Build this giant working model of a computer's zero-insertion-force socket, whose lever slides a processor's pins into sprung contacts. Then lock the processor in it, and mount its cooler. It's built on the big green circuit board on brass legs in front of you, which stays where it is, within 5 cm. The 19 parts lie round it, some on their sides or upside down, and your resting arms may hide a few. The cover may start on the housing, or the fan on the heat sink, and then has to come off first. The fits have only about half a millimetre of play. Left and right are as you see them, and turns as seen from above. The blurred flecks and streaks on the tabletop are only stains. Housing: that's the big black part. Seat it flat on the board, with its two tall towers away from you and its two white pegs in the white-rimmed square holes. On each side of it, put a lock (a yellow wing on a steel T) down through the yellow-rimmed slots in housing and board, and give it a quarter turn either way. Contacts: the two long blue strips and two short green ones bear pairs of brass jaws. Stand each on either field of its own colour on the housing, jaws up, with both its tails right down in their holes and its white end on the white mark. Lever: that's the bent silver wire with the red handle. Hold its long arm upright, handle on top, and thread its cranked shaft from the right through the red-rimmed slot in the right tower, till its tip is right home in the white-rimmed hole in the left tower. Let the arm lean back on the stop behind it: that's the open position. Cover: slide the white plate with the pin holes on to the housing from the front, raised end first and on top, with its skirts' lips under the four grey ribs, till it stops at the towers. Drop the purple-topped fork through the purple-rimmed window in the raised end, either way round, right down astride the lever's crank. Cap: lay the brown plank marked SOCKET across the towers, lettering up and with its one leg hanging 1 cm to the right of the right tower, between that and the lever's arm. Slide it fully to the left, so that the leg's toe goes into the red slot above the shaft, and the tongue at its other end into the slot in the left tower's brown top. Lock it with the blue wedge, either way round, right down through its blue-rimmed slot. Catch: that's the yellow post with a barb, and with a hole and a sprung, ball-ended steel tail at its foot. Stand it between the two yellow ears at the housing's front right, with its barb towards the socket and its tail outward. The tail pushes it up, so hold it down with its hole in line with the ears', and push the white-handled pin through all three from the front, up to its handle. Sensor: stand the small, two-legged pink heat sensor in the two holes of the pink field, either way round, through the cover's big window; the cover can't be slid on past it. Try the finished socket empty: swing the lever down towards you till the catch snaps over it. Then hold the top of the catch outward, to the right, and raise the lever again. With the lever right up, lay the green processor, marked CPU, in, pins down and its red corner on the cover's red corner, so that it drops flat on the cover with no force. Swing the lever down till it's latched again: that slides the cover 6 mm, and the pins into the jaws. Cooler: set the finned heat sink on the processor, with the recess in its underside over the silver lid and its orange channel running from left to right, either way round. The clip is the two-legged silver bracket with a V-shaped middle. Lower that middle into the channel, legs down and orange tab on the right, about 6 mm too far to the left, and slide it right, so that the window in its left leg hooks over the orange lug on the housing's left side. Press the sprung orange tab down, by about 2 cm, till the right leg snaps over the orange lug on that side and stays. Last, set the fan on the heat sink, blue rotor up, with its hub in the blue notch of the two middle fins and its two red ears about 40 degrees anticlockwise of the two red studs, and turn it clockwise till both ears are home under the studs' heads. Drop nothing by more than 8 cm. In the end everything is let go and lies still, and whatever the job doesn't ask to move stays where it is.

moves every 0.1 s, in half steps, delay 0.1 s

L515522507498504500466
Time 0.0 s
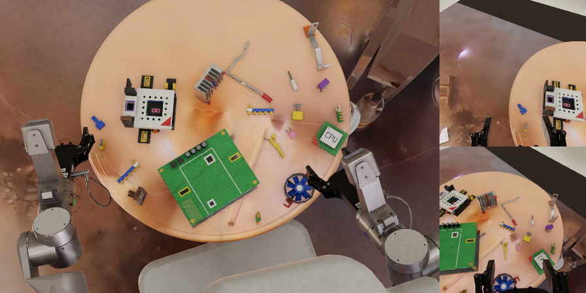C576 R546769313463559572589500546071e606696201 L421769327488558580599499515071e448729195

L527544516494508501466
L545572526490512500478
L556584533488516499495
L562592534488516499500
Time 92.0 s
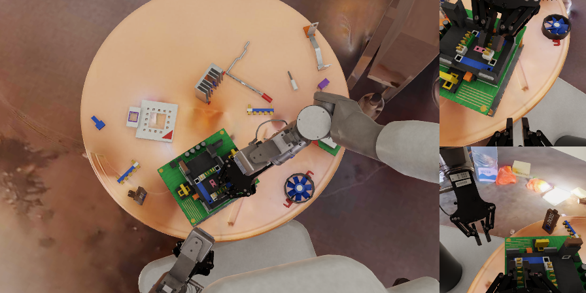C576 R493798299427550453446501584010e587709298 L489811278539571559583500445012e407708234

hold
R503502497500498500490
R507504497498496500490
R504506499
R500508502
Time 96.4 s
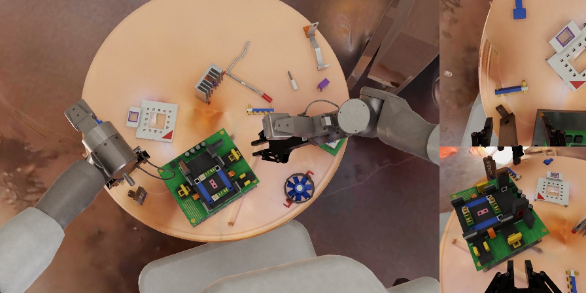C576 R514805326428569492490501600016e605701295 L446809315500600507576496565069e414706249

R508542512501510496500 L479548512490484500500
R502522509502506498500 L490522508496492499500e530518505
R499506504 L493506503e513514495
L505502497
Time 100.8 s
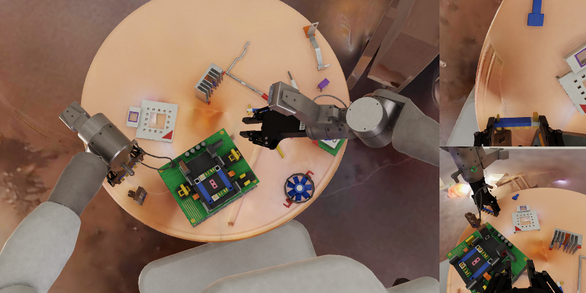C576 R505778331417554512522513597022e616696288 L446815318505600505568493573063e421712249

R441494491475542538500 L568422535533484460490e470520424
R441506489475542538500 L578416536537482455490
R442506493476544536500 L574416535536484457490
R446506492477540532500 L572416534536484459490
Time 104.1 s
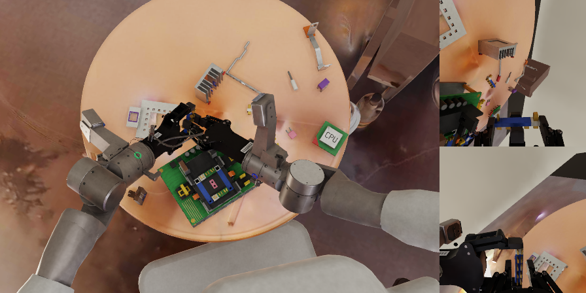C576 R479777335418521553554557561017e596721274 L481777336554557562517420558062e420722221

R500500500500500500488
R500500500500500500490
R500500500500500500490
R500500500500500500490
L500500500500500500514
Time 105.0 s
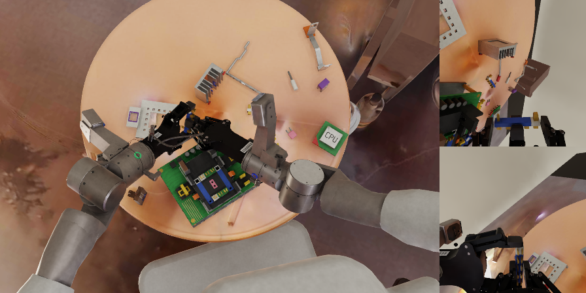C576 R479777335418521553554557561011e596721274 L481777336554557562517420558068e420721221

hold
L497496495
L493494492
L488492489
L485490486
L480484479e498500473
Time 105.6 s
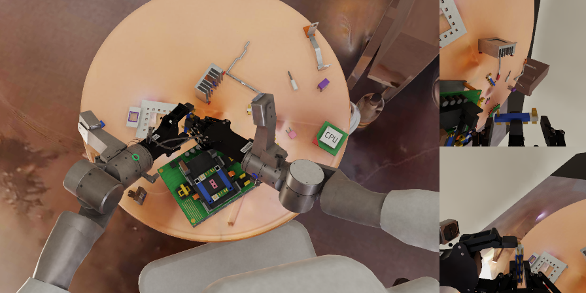C576 R479777335418521553554557561011e596721274 L480775335554557562517420558068e419721219

L477480474e497500467
L496486454508510508500
L515496434519520516500
L535504397529530525500
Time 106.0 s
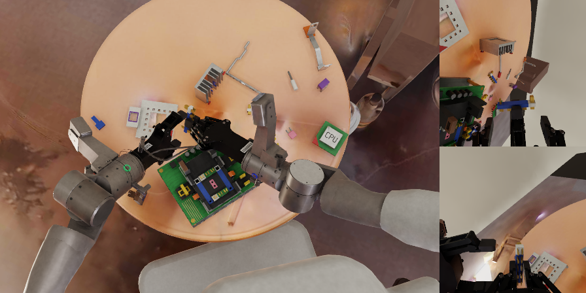C576 R479777335418521553554557561011e596721274 L477772328554556563523418553068e417719211

L544506373534538532500
L549508361534542532500
L549504363534540532500e472452424
R502502490494498489490 L547514363534540532500e479454430
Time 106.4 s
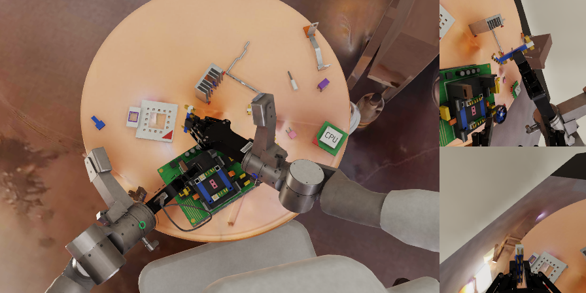C576 R479777335418521553554557561011e596720274 L485772306558552563553417520068e410712197

R505502479487496475490 L550522366532540530500
R506494464483494464490 L540562384527532526500
R506492456480492459490 L534594403522526519500
R504490452478490458490 L523612425513520515500
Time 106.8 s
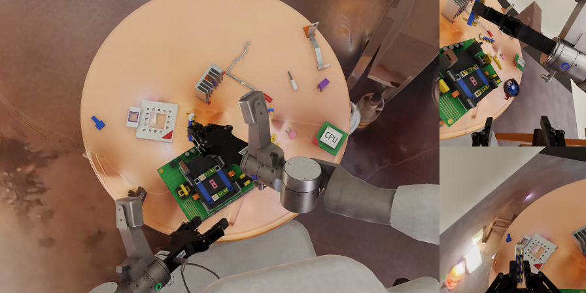C576 R480780330424544548565551556011e600717277 L493778283562549561570430484068e408706188

R506488454479490456490 L517608440510516512500
R506488456479492456490 L511578461508510510500
R501486457479492456490e457514517 L506558473505506507500
R497484458478492458490e440522513 L505528489
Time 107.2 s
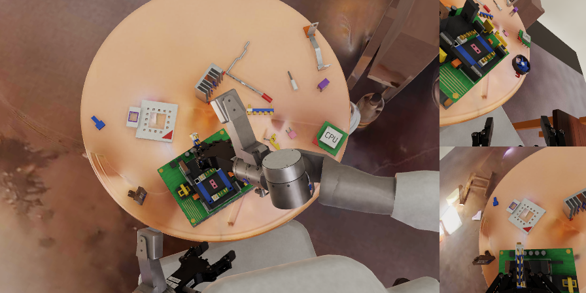C576 R484781320443576533578535552011e598716282 L497796272564549558573438472068e413710187

R496484460478492458490 L501512496
R496500460478492458490
R496514462478492458490
R500546461478492458490
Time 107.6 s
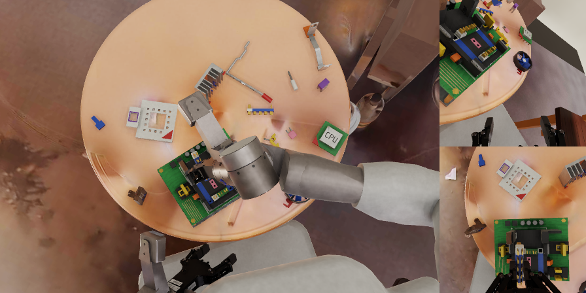C576 R486782310471594516583517552011e583719285 L497799271564550558573439471068e414711187

R500568463480494461490
R505574468483494466490
R503560484490494473490e439478534
R503540497497498487490
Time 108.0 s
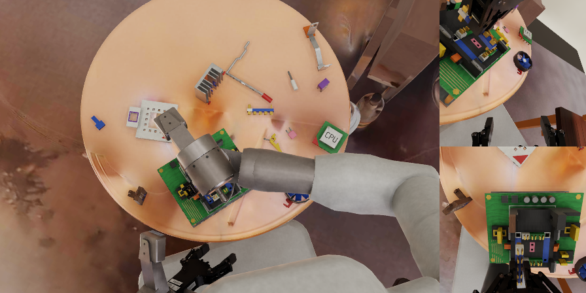C576 R487795302496600501584503555011e568719290 L497799271564550558574439471068e414711187

R500528502
R502520500e496486520
R500514498e495482523
R505506507
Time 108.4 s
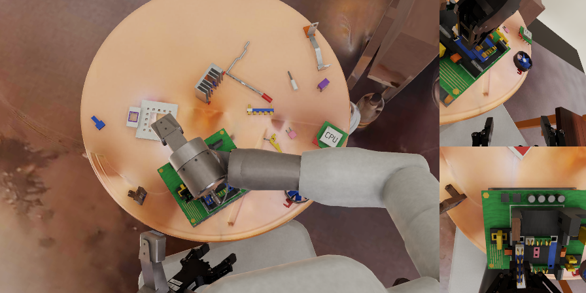C576 R486800301499600499583501555011e564717293 L497799271564550558574439471068e414711187

R505502505
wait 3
R502504500
R502504500498500500490
R502506500
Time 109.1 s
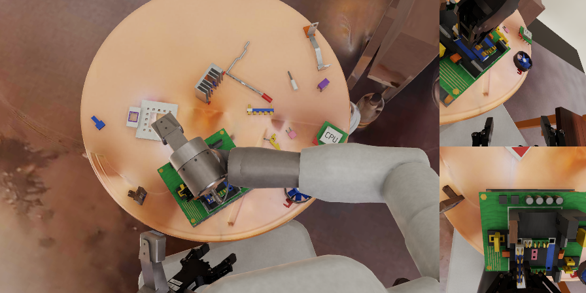C576 R487801302499600500583501555011e564715295 L497799271564550558574439471068e414711187

R500508500e493482521
R500508500e492478525
R503506505
R502506502
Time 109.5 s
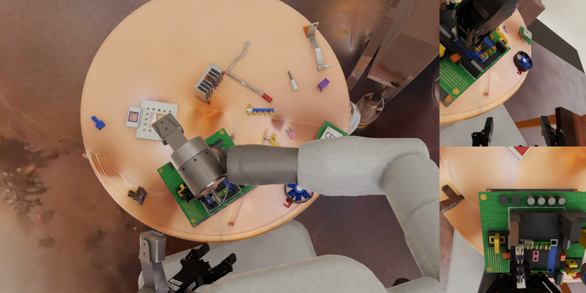C576 R486802302499600499583501555011e563713297 L497799271564550558574439471068e414711187

R500506502
R500508500e491486514
R500508500e490484516
R500508500
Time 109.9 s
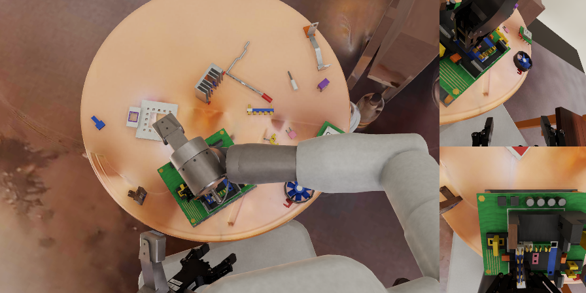C576 R487803302499600499584501555011e562712299 L497799271564550558574439471068e414711187

R500510500
R500510500
R500508500
R500504500e491486512
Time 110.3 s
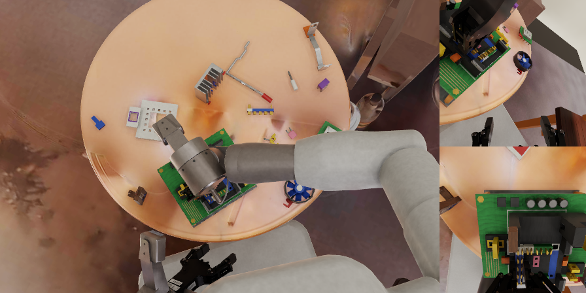C576 R486804303499600499584501555011e561711300 L497799271564550558574439471068e414711187

Re491484514
R500500500
hold
hold
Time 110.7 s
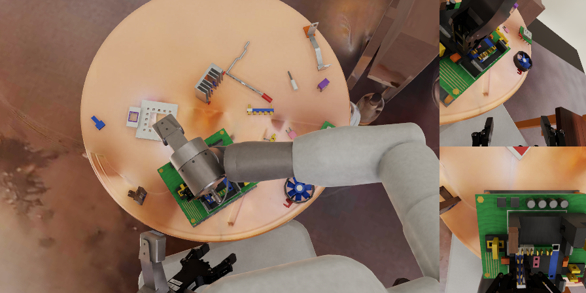C576 R486805303499600499583501555011e561709301 L497799271564550558574439471068e414711187

hold
R500500500500500500514
R500500500500500500506
hold
hold
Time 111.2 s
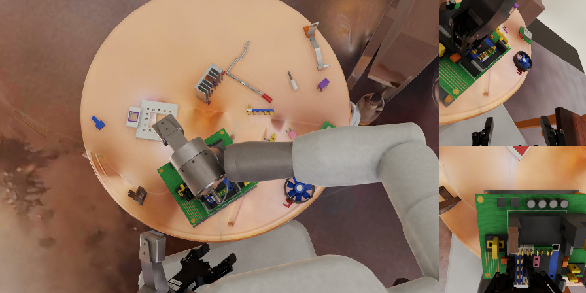C576 R487805303499600499583501555018e561709301 L497799271564550558574439471068e414711187

hold
hold
R500494500
R500488500
R498482500
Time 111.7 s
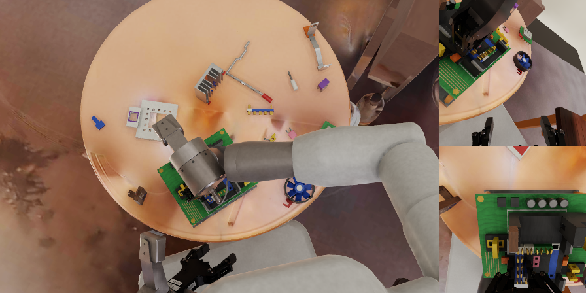C576 R487804302500600499583501555017e561708302 L497799271564550558574439471068e414711187

R500478502
R497470503e504480519
R497466503e504476521
R514458530508506502500
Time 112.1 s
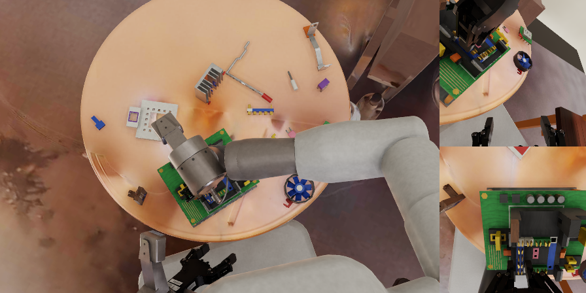C576 R486799302499600498584501555017e562706304 L497799271564550558574439471068e414711187

R530454550513514505500
R552456581523526507500
R564458602529532508500
R574476610531534509500e575472512
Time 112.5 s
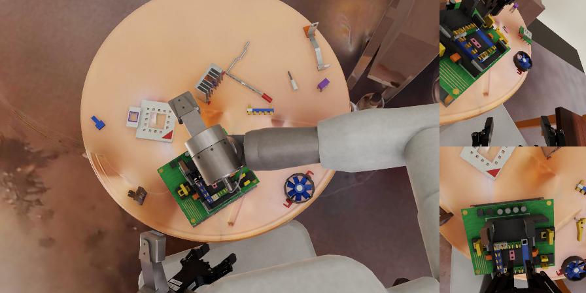C576 R493791314496599511590498543017e571702307 L497799271564550558574439471068e414711187

R575490615533536509500e567476504
R578512611533534507500
R576528603531534507500
R565574576521526505500
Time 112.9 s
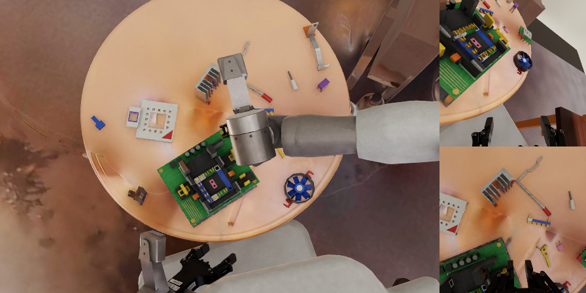C576 R507790338495593536598498518017e583700307 L497799271564550558574439471068e414711187

R551608556516520501500
R541616538510516500500
R527610524508512500500
R522584519506508499500e468544466
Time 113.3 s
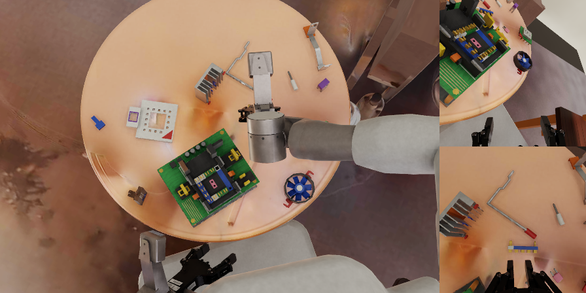C576 R516809351498588548600500504017e582706303 L497799271564550558574439471068e414711187

R515560507504504499500e476536470
R508530502
R500512498
hold
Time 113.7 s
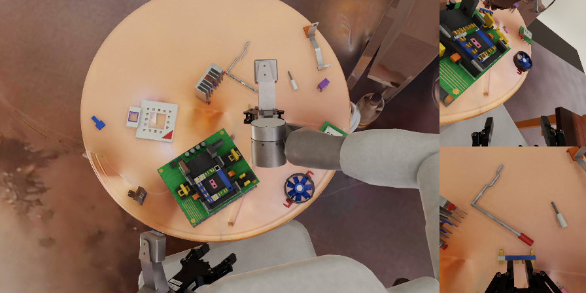C576 R519819353500587550600499501017e577711298 L497799271564550558574439471068e414711187

hold
hold
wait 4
R500502500500500502540
R500502500498500502540
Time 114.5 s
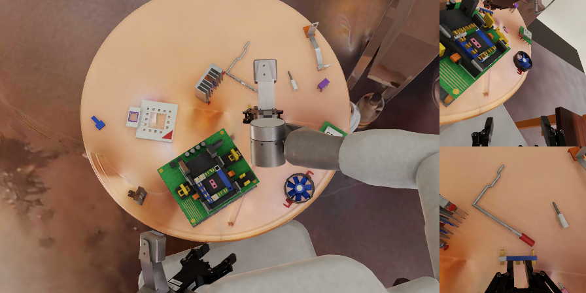C576 R519819353500587550600500501023e577711298 L497799271564550558574439471068e414711187

R503504503498502500540
R505504503500502500522
R500504502500500500510
R500504502
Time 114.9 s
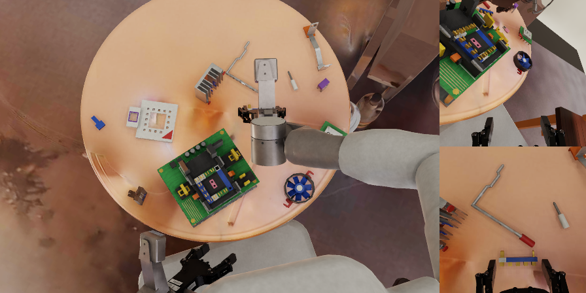C576 R519819353500587550600500500068e577712298 L497799271564550558574439471068e414711187

R500504502498500502500
R502504502
R503506505
R503510507498500500500
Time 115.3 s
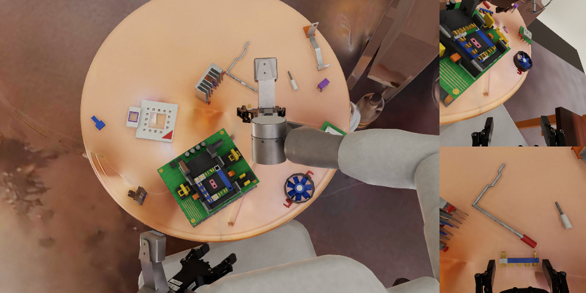C576 R519820354499587549600501501069e576712298 L497799271564550558574439471068e414711187

R499510504
R499508504
R501510506
R501510504
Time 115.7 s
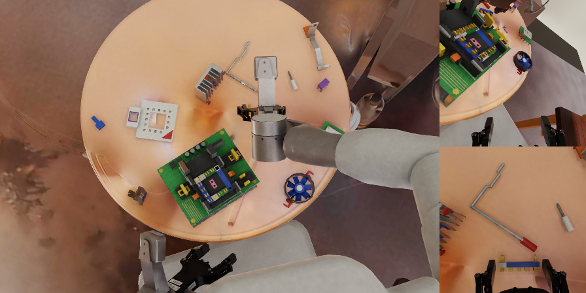C576 R519822355499587549600501501069e575712298 L497799271564550558574439471068e414711187

R502510502
R500510502
R500510502
R500508502
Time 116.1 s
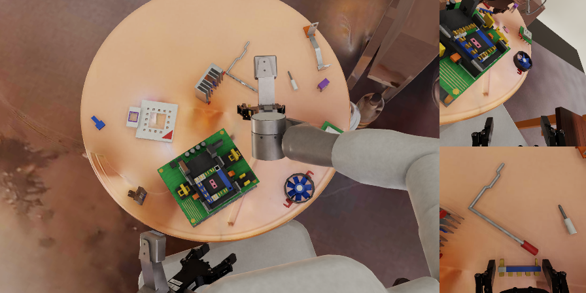C576 R519824356499587549600501501069e573713297 L497799271564550558574439471068e414711187

R500504500
hold
hold
hold
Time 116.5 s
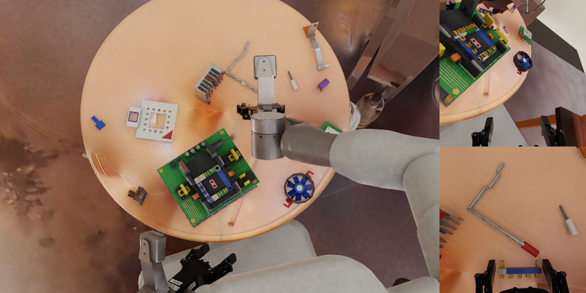C576 R519825356499587549600501501069e572713297 L497799271564550558574439471068e414711187

R500502498498500502480
R500502500498500502480
R502500500500500500486
R504500501500500500487
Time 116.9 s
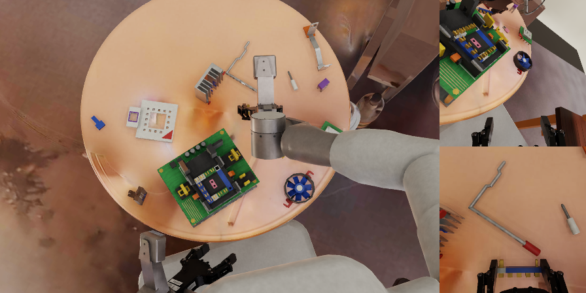C576 R518825356498588548600502501063e572713297 L497799271564550558574439471068e414711187

R504500501500500500487
R504500501
R504500501
R504500501
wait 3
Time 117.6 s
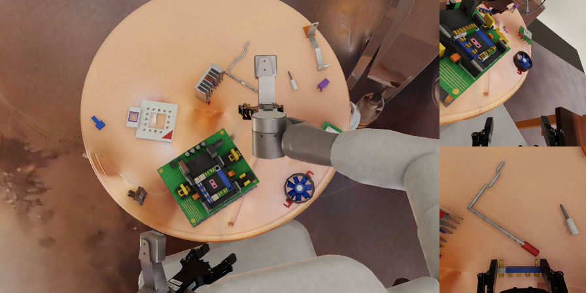C576 R519825356498588548600502501063e572713297 L497799271564550558574439471068e414711187

hold
R500494500 L483482521504502509460
R500488500 L466462542508506518460
R500482502 L447436572512508527461
R499478504 L436424586515510534480
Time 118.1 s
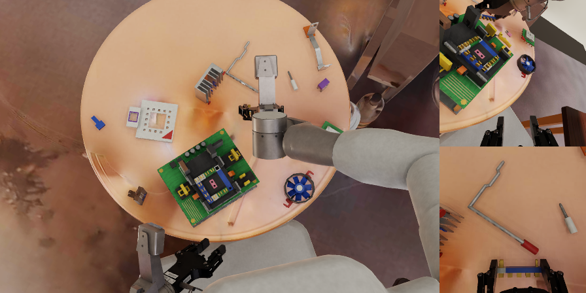C576 R519824356498588547600502501063e574712298 L493795276561554558578446467031e410709189

R499470504 L435418600522514542492
R500464502 L436424605524516548500
R489444504504492501490 L448442607527516555500
R481426504506484501490 L458460607528518559500
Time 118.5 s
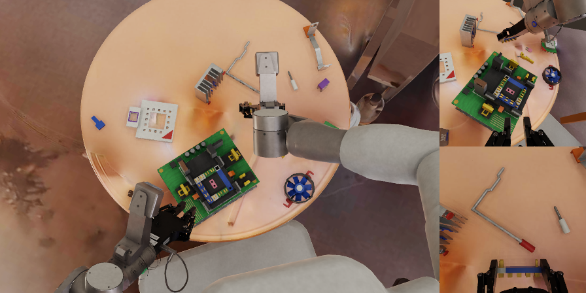C576 R519818355498588548600501502063e578710300 L479782295548564560586480454018e404706196

R472398504511474505490 L474478599528520559500
R469378503513468505490e569462511 L481488596528518559500e525536565
R459374501515460505490e566460506 L482498590525518561500e526534567
R451374501519454508490 L482496590525518561500
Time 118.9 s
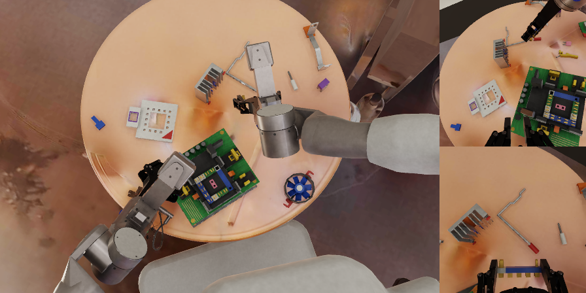C576 R513797355486584552597502522063e589703303 L472778315526568568577528443018e406711209

R441414499520444511490 L483498588525518561500
R435452498523438509490 L485500587525520561500
R430486493492464498490 L499510578525520563500
R418498490463492490490 L509520570525518563500
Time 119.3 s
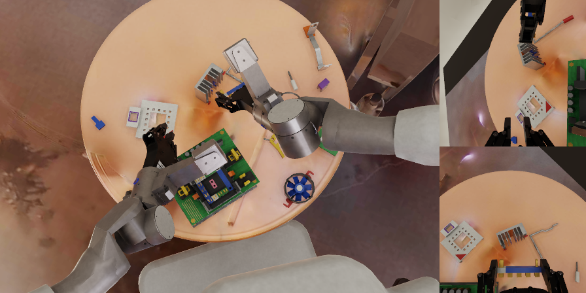C576 R501784353462578550582504557063e594696305 L469778333506561579546569444018e412715225

R407492502453514490490e392522523 L535532547522518556500
R419502505450526485490e374526513 L545540530521516554500
R433522499450530487490 L542536515514512538500
R439532499456528486490 L531528509509508526500
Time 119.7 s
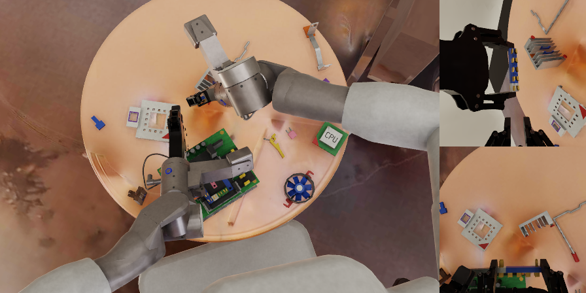C576 R486786351474594522588514545063e575698309 L475783342494547588509588454018e422718238

R456526505468522489490 L511514506505504513500
R465518502477514493490 L506506501
R483510504489508495490
R491500504 Le502506492
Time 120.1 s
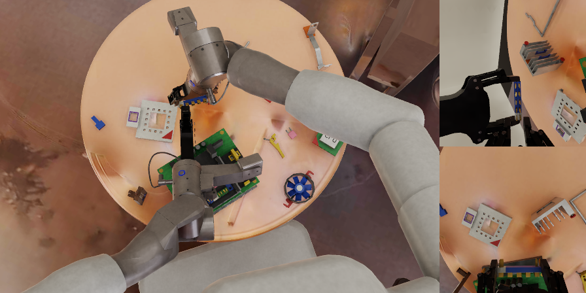C576 R479792350483598503594515530063e554698309 L478786343493544590500590456018e427720240

R496496501 Le502506492
R498496502 L497504497
L498504498
R498498502
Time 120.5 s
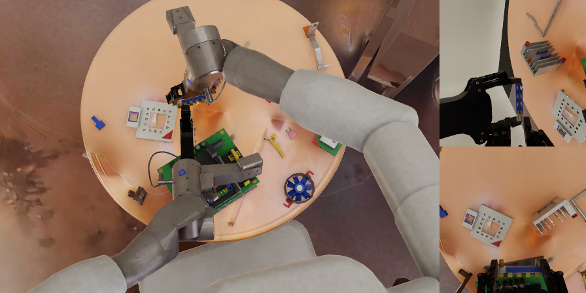C576 R478792350483599503594515529063e552698308 L478786343493543590500590457018e427720240

R498498502
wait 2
L501504504
L502508509
L502508509
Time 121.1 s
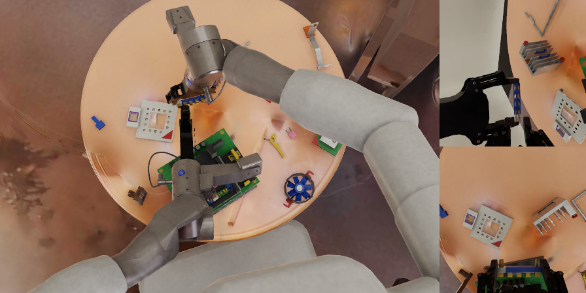C576 R478792350483599503594515529063e552698308 L478787344493544590500590456018e427720240

L502506509
L502506511
L502504511
L499504512
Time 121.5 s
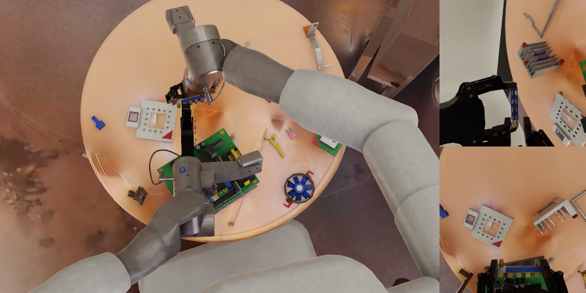C576 R478791351483599503594515529063e552698308 L478788345493544590500590456018e429721240

L499504514
L499502514
L501500513
L501502513
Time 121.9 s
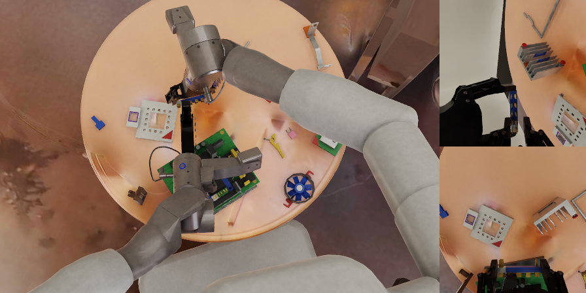C576 R478791351483599503594515529063e552698308 L478790347493544590500590456018e431721242

L500502510
L498500510
L496500507
L500500500
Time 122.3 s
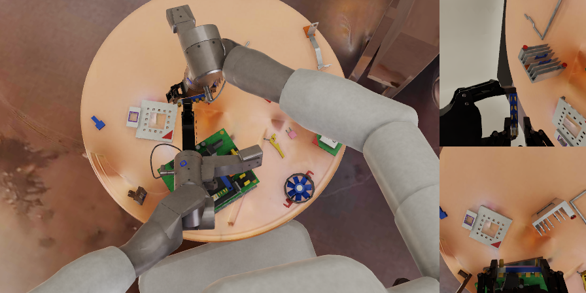C576 R479792351484599503595515529063e552698308 L478790349493544590500590456018e432721242

R497500495 L500500500
R497500495
R497500497
R497498497
R497500495 L499498494
R497500495 L501494488
L501492484
